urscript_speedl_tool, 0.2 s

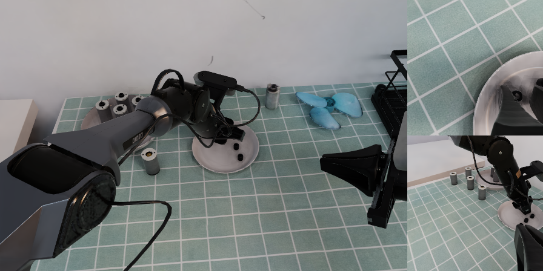R 154 372 281, -82 32 48, 51 1 86, 0. L 6 545 503, 24 86 45, 88 0 -47, 23. Camera 566, -4 74 67, 100 5 0

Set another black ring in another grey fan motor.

speedl(in_tool([0.000, 0.000, 0.000, 0.00, 0.00, 0.00]), a=5) # right
rq_move(255) # right
speedl(in_tool([0.000, 0.006, 0.000, 0.01, -0.01, 0.00]), a=5) # left
rq_move(241) # left
